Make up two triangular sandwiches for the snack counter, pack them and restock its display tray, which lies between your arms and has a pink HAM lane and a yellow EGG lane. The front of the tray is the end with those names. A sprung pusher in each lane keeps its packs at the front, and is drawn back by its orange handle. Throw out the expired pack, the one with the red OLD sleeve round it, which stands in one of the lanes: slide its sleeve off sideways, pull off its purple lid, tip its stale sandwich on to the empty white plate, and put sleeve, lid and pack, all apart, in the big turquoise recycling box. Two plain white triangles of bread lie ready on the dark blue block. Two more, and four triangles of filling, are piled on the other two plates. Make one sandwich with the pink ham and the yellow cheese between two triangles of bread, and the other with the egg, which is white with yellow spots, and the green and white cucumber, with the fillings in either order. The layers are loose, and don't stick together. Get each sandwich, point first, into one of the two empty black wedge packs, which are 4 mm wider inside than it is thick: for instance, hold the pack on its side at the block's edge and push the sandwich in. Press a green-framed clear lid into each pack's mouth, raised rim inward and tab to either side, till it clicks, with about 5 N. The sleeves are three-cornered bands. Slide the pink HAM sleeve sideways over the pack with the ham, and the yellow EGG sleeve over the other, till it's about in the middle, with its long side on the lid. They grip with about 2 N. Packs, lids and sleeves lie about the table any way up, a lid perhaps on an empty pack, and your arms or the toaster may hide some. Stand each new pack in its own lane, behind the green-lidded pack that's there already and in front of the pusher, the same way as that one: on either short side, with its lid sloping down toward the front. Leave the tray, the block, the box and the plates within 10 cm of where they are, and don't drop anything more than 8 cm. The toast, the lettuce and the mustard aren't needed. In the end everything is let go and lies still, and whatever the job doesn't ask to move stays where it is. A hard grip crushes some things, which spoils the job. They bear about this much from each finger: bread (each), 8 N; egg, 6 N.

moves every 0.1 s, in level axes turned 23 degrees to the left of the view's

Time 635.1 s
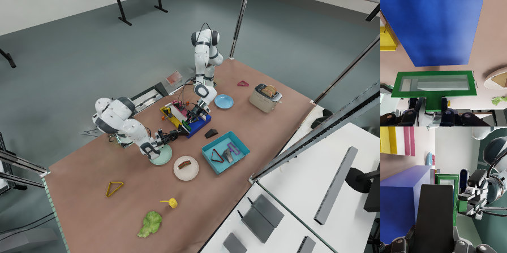C544 R474736496599499513499400499045e382618485 L489724503422559479527501404022e571608599

L497501496
L498500496
L498499497
L499499498
hold
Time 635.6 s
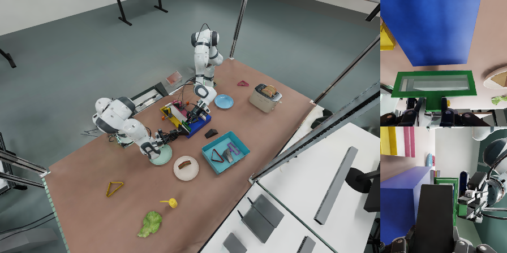C544 R474736496599499513499400500045e382618485 L488724502422559478527501404022e570609599

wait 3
L499501500
L498502500500501499490
L495504499
L491506498
L490506497501502499490
L489506497
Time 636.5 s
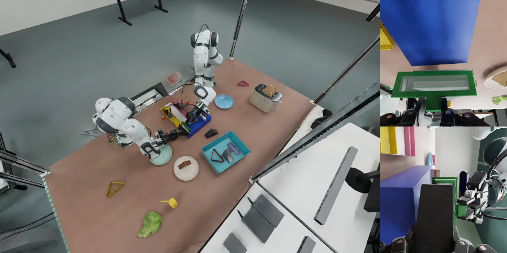C544 R474736496599499512499400499045e382618485 L487725501422559479527500404022e569610598

L490505497
L490504499
L491503500
L490501500
R500498502 L491501500
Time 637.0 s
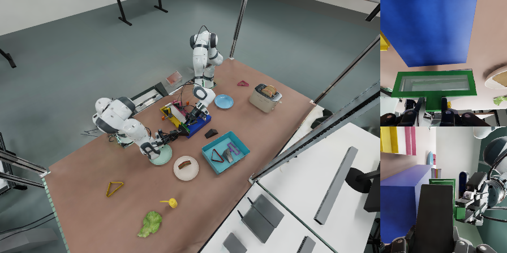C544 R474736495599500512500400500045e382618485 L485726500422559479526499403022e567612597

R501498502 L491500500
R501498502 L492500501
R501498503 L492500501
R501498503 L493500501
R501498503 L493500501
R501498503 L494501501
